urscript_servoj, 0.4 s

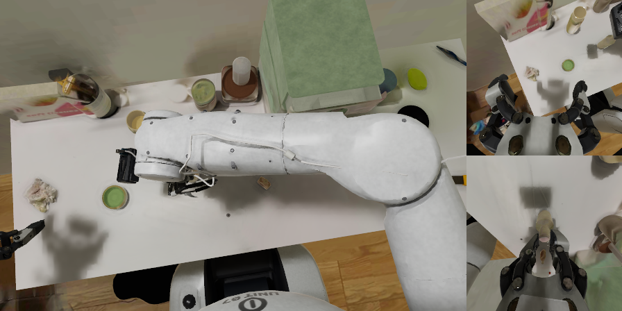R joints 17 -98 -25 -74 15 2 70, 360 95 87, 0 0 -100, 98 -22 0, 21. L joints 126 -50 -147 -129 15 -27 -67, 311 418 199, 65 -27 -71, -39 -92 0, 120. Camera 233 9 842, 19 -3 -98, -15 -99 0
servoj([0.2886, -1.7143, -0.4308, -1.2900, 0.2650, 0.0280, 1.2290]) # right
rq_move(210) # right
servoj([2.2063, -0.8760, -2.5625, -2.2565, 0.2617, -0.4753, -1.1716]) # left
rq_move(0) # left

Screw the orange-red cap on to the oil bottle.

servoj([0.3512, -1.6729, -0.3898, -1.3511, 0.2933, 0.0282, 1.2736]) # right
rq_move(171) # right
servoj([2.2120, -0.8847, -2.5035, -2.2695, 0.2595, -0.5229, -1.1391]) # left
rq_move(88) # left
